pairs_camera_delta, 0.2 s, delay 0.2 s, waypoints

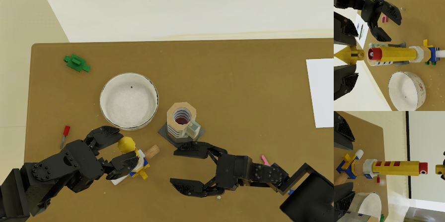R 17 140 1040, -95 -6 29, 14 -96 26, 59. L -89 75 882, 57 -20 80, -59 -78 22, 34. Camera 1156, 0 -27 -96

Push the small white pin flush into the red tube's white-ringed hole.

R: position x=+0 y=+0 z=+0 rotation rx=+0.2 ry=-0.5 rz=-0.3 grip=+1 | L: position x=+1 y=+2 z=+7 rotation rx=+0.0 ry=+0.1 rz=+0.0 grip=-34
